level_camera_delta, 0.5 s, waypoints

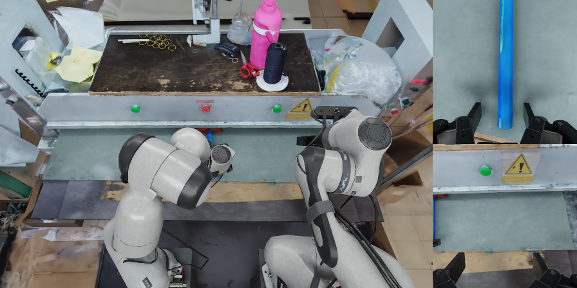R 317 759 456, 1 88 47, 100 1 -4, 88. L -25 1150 526, -7 97 24, 99 3 17, 59. Camera 1203, -2 86 51, 100 2 0

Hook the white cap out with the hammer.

L504500498501500497499
